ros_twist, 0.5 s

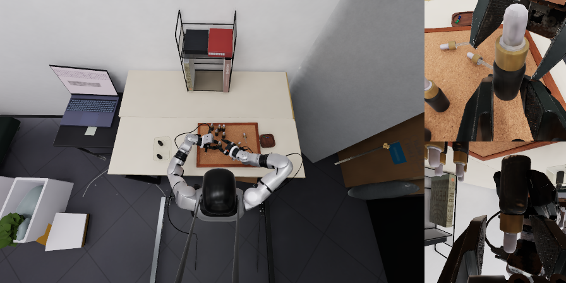R 303 -7 146, 59 69 -42, -78 62 -8, 40. L 303 -2 108, -7 -93 -36, -100 8 1, 22. Camera -28 23 1045, 36 2 -93, 1 -100 -1

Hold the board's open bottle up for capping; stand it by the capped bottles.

right_twist: {linear: {x: 0.004, y: 0.003, z: 0.002}, angular: {x: -0.11, y: 0.10, z: 0.71}}
right_gripper: {position: 0.041}
left_twist: {linear: {x: 0.000, y: 0.000, z: 0.000}, angular: {x: 0.00, y: 0.00, z: -0.01}}
left_gripper: {position: 0.000}
